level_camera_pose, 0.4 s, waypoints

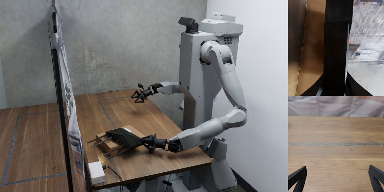R -81 751 1977, -88 34 -32, -35 -2 94, 89. L -17 834 1449, -95 1 30, -1 -100 -1, 26. Camera 908, 0 34 94, 100 0 0
R480688744412534468465498594089 L496709612405501530499400499026

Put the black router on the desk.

R479688745 L496705612404499529501400499000
